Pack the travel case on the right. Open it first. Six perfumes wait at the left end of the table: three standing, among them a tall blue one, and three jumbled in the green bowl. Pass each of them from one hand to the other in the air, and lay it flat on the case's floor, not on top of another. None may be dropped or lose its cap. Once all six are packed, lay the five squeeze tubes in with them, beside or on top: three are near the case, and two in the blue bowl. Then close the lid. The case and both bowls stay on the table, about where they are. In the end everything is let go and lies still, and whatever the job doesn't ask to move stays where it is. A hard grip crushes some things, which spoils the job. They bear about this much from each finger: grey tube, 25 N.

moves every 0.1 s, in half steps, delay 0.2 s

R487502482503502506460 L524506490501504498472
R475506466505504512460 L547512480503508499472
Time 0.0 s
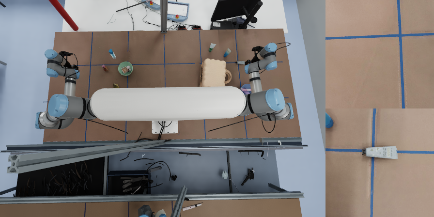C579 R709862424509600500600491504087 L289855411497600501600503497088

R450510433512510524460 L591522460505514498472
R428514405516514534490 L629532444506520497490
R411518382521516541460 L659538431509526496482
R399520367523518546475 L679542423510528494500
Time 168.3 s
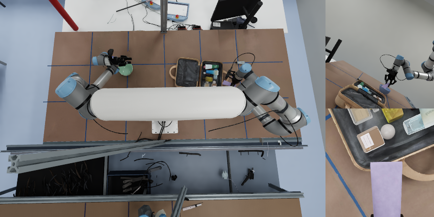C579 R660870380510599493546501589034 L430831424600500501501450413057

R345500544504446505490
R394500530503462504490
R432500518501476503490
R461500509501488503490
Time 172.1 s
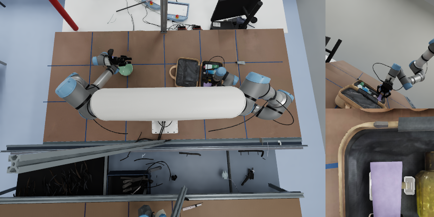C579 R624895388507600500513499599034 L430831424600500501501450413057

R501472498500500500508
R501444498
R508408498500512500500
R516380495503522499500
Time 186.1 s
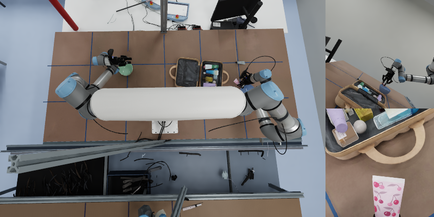C579 R678876386487599504551503586027 L430831424600500501501450413057

R296466548455448453490
R295466549455448453490
R295466549455448453490
R322468541460456461490
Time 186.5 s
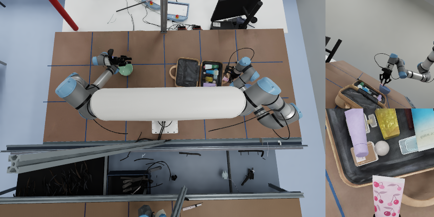C579 R653874393508599485533512594027 L430831424600500501501450413057

R348470535468462467490
R396478522478474477490
R434486513485484485490
R463492505493490492490
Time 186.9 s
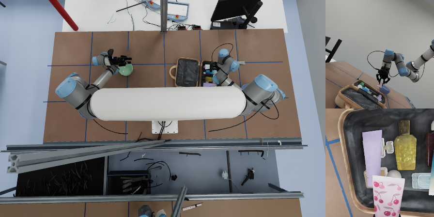C579 R633870398527592473519523596027 L430831424600500501501450413057

R481496501496496495490
R491498500
R496498500
hold
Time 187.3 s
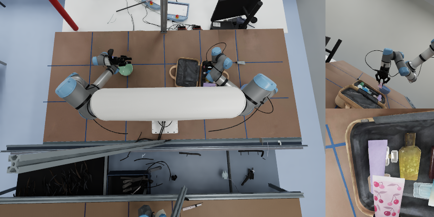C579 R629869399531591471516525595027 L430831424600500501501450413057

hold
hold
hold
hold
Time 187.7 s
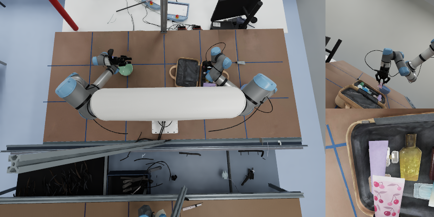C579 R628869399531590471516525595027 L430831424600500501501450413057

R491522500
R482542500500498500490
R472574501
R466596500
R470608502
R477612501
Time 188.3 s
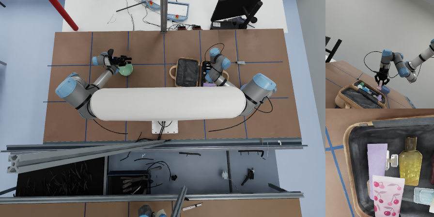C579 R626875399532590471515526595027 L430831424600500501501450413057

R484600500
R491588500
R496572500
R498558499
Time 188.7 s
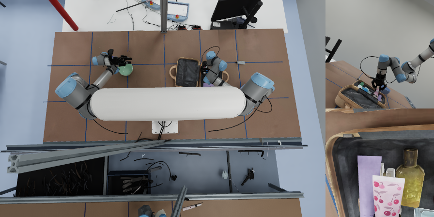C579 R623888399532590471515525596027 L430831424600500501501450413057

R500540500
R501526498
R501514498
R501508498
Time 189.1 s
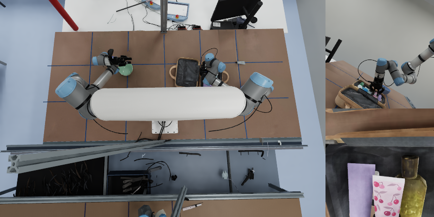C579 R623894399532590471515525596027 L430831424600500501501450413057

hold
hold
hold
hold
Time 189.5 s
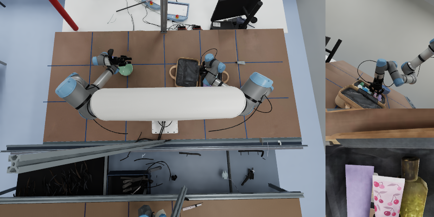C579 R623895399532590471515525596027 L430831424600500501501450413057

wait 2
R499498502500498500514
R499498502500498500508
R500498500500498500508
R500498500500498500508
R501472507500500500507
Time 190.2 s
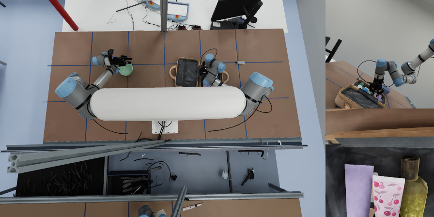C579 R623895399532590471515525596027 L430831424600500501501450413057

R501446514
R510412524503512499500
R518388530505522498500
R538406536509546496500
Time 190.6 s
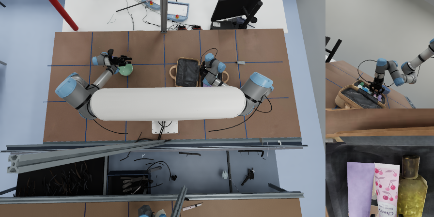C579 R623891400532590471515525596035 L430831424600500501501450413057

R554432543511566492500
R568462547515582490500
R576482549516592488500
R582494550516598486500
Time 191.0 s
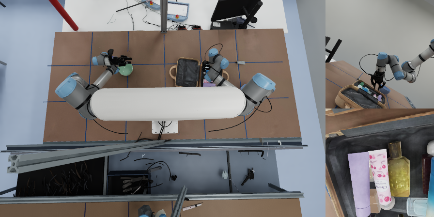C579 R628881404528591469533521592035 L430831424600500501501450413057

R584498551516600486500
R585500552516602486500
R585502552518602487500
R585502552519602485500
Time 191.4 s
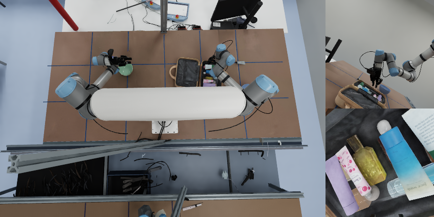C579 R637880410520592465568513572035 L430831424600500501501450413057

R585502552519602485500
R585502552517602484500
R587502553516604486500
R587502553516604486500
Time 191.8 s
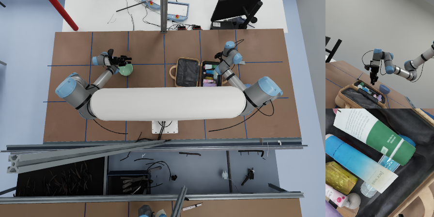C579 R648880416511593466592503538035 L430831424600500501501450413057

R587502553518604487500
R587502553518602487500
R587502553518602487500
R587502553518602487500
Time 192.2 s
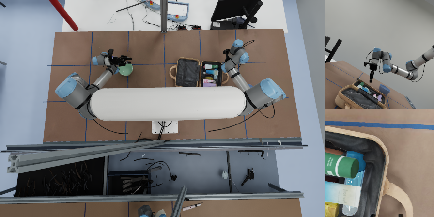C579 R658880423503595470600496496035 L430831424600500501501450413057

R587502553518602487500
R587502553516604486500
R587502553516604486500
R587502553516604486500
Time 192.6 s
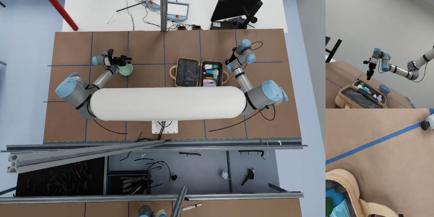C579 R668881429497597478589492456035 L430831424600500501501450413057

R589502554518602487500
R589502554518602487500
R589502554518602487500
R587502553518600487500
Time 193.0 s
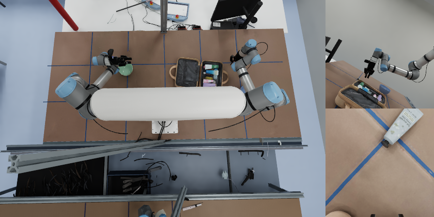C579 R678881435495599486562492422035 L430831424600500501501450413057

R586502550518600487500
R576502545516586488500
R564502537512572490500
R545500526508550493500
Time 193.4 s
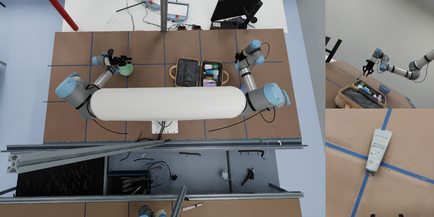C579 R688881441497600495525496403035 L430831424600500501501450413057

R527500517506530497500
R515498510504516497500
R508498506503508499500
R505498503
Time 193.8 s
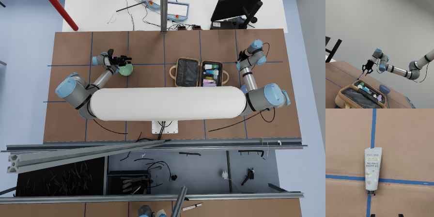C579 R693882444500600499506499400035 L430831424600500501501450413057

R504498502
hold
hold
hold
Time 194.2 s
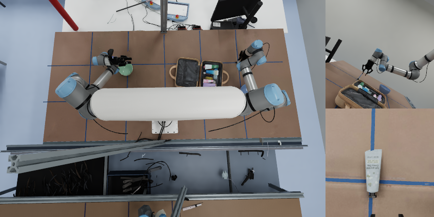C579 R693881445500600500504500400035 L430831424600500501501450413057

hold
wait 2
R518508509500500500513
R536514521500500500513
R561530539500502500513
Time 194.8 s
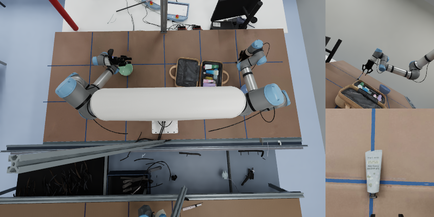C579 R693881445500600500504500400035 L430831424600500501501450413057

R580542554500502500513
R569554548500502500505
R555562538
R532548524
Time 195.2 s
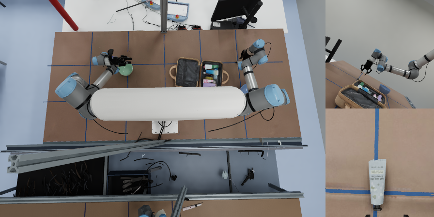C579 R701885449500600500503500400048 L430831424600500501501450413057

R518534514
R507520508
R500510504
R498506504
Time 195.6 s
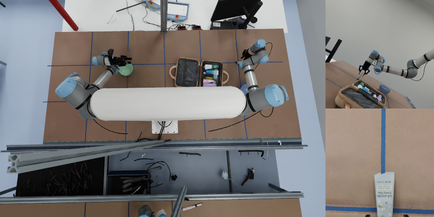C579 R706891452500600500503500400048 L430831424600500501501450413057

R496502503
R496502503
hold
hold
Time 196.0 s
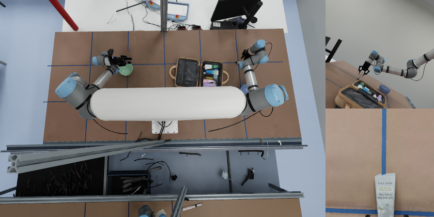C579 R706891452500600500503500400048 L430831424600500501501450413057

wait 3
R501520498
R501540498
R500556500
R500566500
R500564500
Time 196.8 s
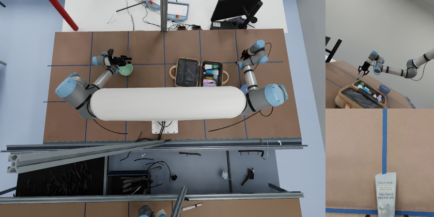C579 R705894452500600500503500400048 L430831424600500501501450413057

R500562500
R500544500
R500530500
R500516500
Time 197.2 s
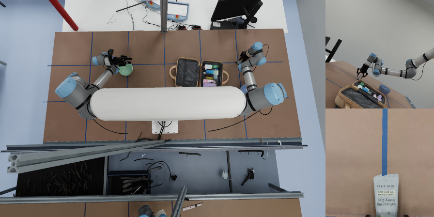C579 R705902452500600500503500400048 L430831424600500501501450413057

R501508498
R501504498
hold
hold
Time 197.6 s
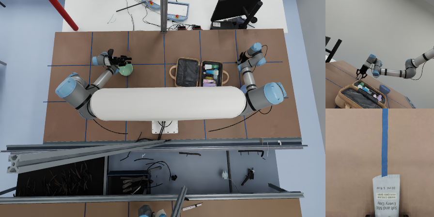C579 R705904452500600500503500400048 L430831424600500501501450413057

R500500500500500500477
R500500500500500500477
R500500500500500500477
hold
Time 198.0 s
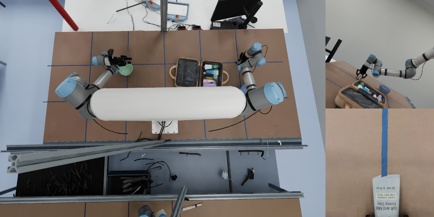C579 R705904452500600500503500400048 L430831424600500501501450413057

R500500500500500500488
hold
hold
hold
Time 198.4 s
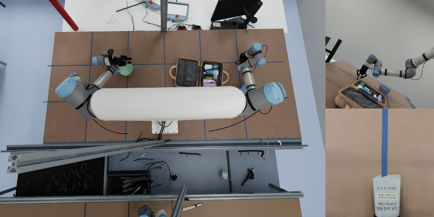C579 R705904452500600500503500400026 L430831424600500501501450413057

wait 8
R500474500
R500446500
R478404490498500499500
R459368483496502500500
R411376464492504498500
R370392447490504497500
R335416431487506495500
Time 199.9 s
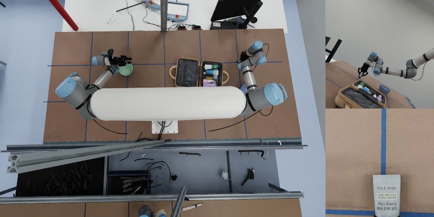C579 R702893451500600498502498400026 L430831424600500501501450413057

R313438421485506494500
R303450415486508492500
R298456415486508492500
R295460413484508492500
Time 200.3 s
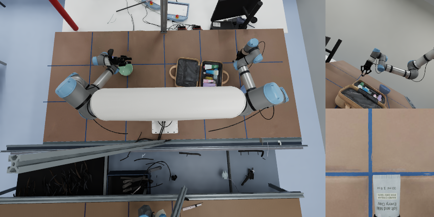C579 R682883443502600493500493400026 L430831424600500501501450413057

R295460413483508493500
R295460413483508493500
R294460415483508493500
R292460414485508494500
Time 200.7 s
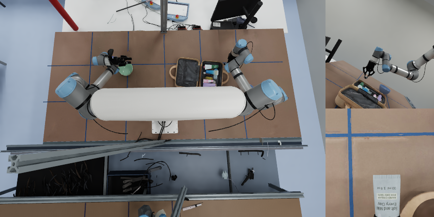C579 R657878433505599486496486401026 L430831424600500501501450413057

R292460414486508492500
R295462416486508492500
R301462419486508492500
R329468429488506493500
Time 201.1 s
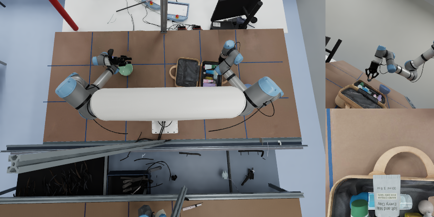C579 R632874423507598479492480402026 L430831424600500501501450413057

R357472442488504496500
R402480459492504498500
R439486474
R465492486
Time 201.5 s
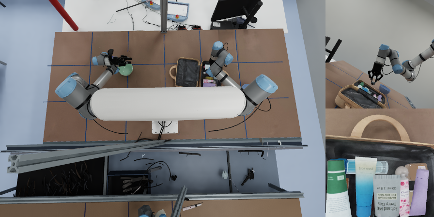C579 R613870415509596474489475404026 L430831424600500501501450413057

R481496492
R490498497
R496498500
hold
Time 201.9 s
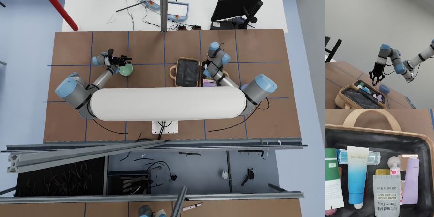C579 R608869413509596473488474404026 L430831424600500501501450413057

hold
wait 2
R515516497510498498500
R530534491520498497500
R552562483537500495500
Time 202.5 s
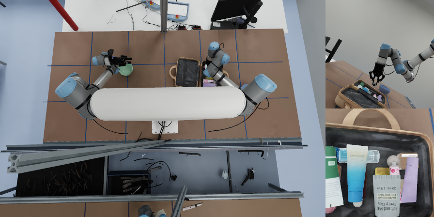C579 R608869413508596473488474404026 L430831424600500501501450413057

R568588475548500494500
R562602477546500495500
R549608481538500497500
R532602487526500498500
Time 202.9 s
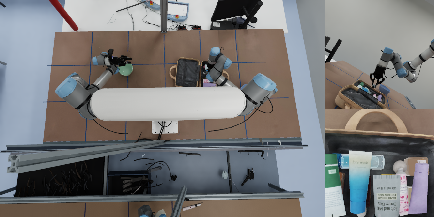C579 R615877411511599488488489401026 L430831424600500501501450413057

R518594492514500499500
R512580495507502499500
R506568497
R504546497
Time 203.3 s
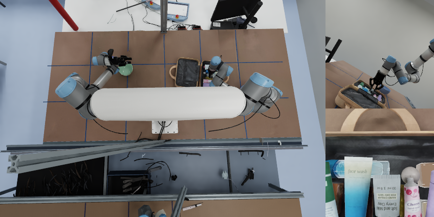C579 R618889410512599498489499401026 L430831424600500501501450413057

R504530497
R504518497
R504510497
R503506499
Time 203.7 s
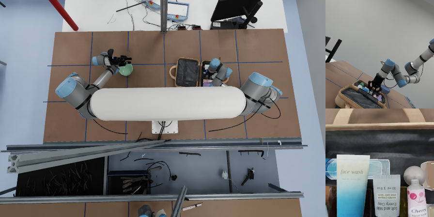C579 R618894410511599499488500401026 L430831424600500501501450413057

R503504499
hold
hold
hold
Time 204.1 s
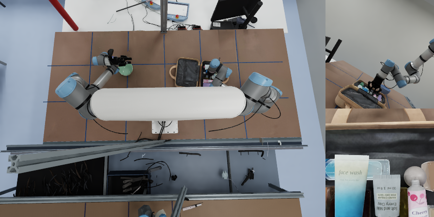C579 R618895410512599498488500401026 L430831424600500501501450413057

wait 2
R500498500500500500508
R500498500500500500508
R500498500500500500508
R500498500500498500508
R500474500
